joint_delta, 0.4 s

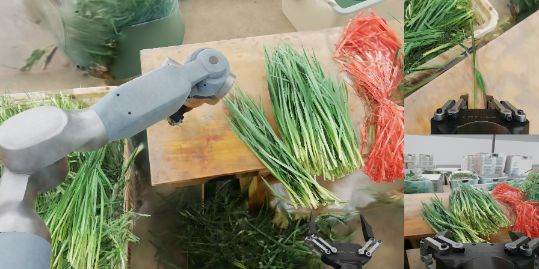R joints -97 78 34 128 9 -15 -4, 416 -213 113, 95 15 -29, 16 -99 2, 104. L joints -16 -70 58 -58 -152 -26 -86, 620 208 20, 10 32 -94, 96 -27 1, 27. Camera 125 20 913, 46 10 -88, 21 -98 0

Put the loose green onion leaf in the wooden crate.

L511495500513501503513499
